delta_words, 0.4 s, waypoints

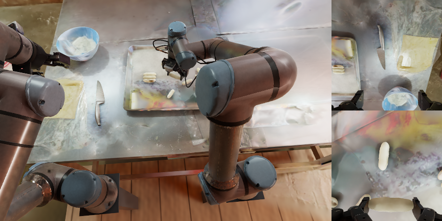R 38 864 668, 0 100 1, -89 0 45, 72. L -390 522 450, -6 89 45, -100 -3 -7, 87. Camera 927, -1 88 47, 100 1 0

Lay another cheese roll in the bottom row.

R left 134 down 12 away 89 ccw 23 close 39 L open 1
